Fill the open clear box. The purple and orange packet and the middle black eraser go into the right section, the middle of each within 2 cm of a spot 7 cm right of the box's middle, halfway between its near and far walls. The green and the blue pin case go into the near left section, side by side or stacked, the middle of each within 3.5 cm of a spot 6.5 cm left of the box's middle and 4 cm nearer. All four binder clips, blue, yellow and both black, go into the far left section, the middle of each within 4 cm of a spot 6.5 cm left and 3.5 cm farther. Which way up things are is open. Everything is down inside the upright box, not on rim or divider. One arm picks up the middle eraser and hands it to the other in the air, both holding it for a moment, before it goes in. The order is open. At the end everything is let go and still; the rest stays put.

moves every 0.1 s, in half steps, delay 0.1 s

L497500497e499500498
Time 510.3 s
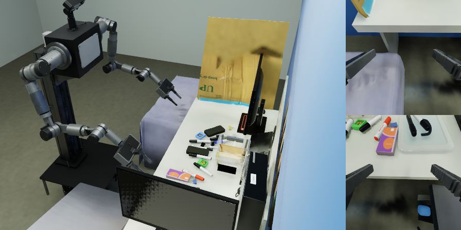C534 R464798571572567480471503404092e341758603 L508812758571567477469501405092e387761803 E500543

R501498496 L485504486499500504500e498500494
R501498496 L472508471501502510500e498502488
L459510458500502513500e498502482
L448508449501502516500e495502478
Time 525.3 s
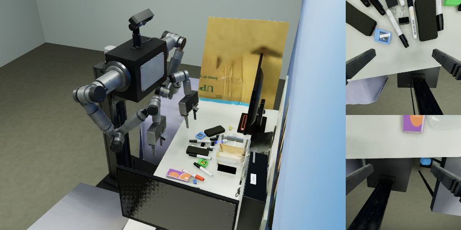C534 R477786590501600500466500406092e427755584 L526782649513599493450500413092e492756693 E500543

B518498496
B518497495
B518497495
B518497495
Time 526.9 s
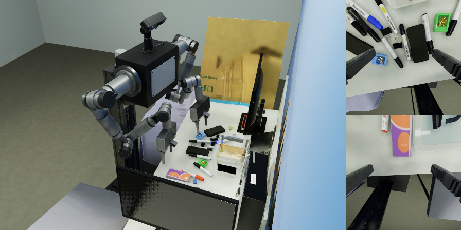C534 R490786577501600500462500407092e439755573 L541782634512599493448500415092e508756679 E500543

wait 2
R504520500e490502499
R512562500e467508499
R509594504e450512498
R501580506e457508499
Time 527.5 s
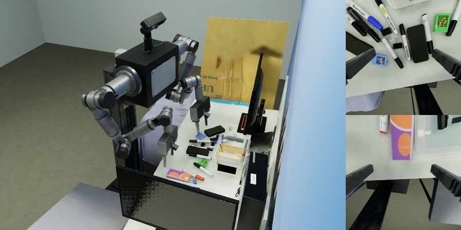C534 R492795578501600500462501407092e436756573 L541782634512599493448500415092e508756679 E500543

R497534502e481502500
R497506499
R500500500
hold
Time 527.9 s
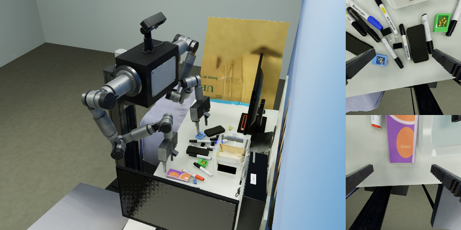C534 R491802578500600500462500407092e431757572 L541782634512599493448500415092e508756679 E500543

hold
R504514500e497500499
R511544498e491502496
R509550499e488502496
R503524498e494500499
R500504500
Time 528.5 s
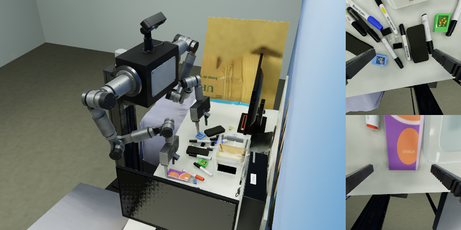C534 R493809578501600500462500407092e429758572 L541782634512599493448500415092e508756679 E500543

hold
hold
hold
R501502497500500500469
R501502494500500500469
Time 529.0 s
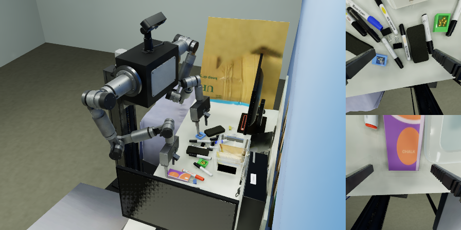C534 R493810578501600500462500407087e429758572 L541782634512599493448500415092e508756679 E500543

R501502497500500500479
R500502500500500500492
R500504500
R500506500
